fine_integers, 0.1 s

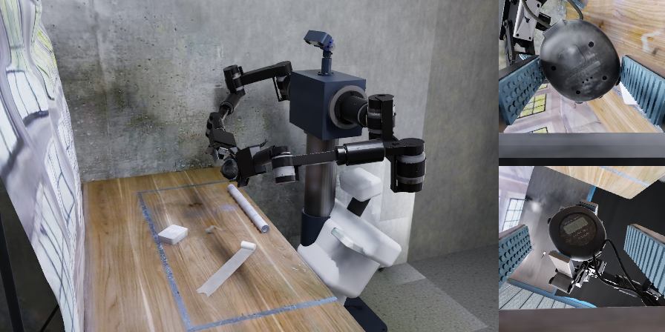R 473 170 309, 14 95 -27, -94 4 -35, 81. L 481 212 303, 18 -87 -46, -10 44 -89, 68. Camera 932 1684 880, -31 -88 -34, -94 34 0
47338,16974,30865,-14912,11909,7264,8136,48092,21233,30311,-2817,25833,-15802,6810

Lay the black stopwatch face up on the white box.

47241,16962,31167,-14836,12033,7369,8436,48093,21232,30314,-2800,25828,-15798,6125
